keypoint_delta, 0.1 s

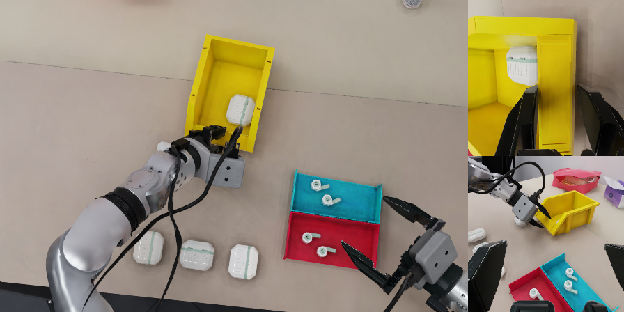R 184 805 148, -72 22 66, 68 1 73, 81. L -20 969 320, 50 69 52, -17 67 -72, 31. Camera 1005, 0 96 29, 100 0 0

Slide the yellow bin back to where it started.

R500500500497500497503500503 L494498504498509493501491512
